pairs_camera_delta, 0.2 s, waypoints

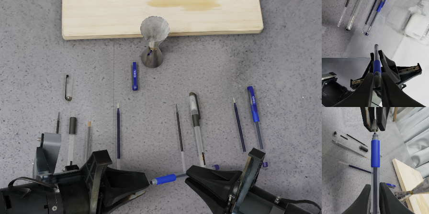R 49 103 611, -84 -39 38, 19 -86 -47, 9. L -33 105 573, 85 -9 51, 32 -68 -66, 7. Camera 718, 6 -30 -95

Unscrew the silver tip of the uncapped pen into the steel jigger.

R: position x=+0 y=+0 z=+0 rotation rx=+0.8 ry=+0.4 rz=+0.3 grip=-9 | L: position x=-11 y=-6 z=-7 rotation rx=+1.9 ry=-1.9 rz=+1.6 grip=-7
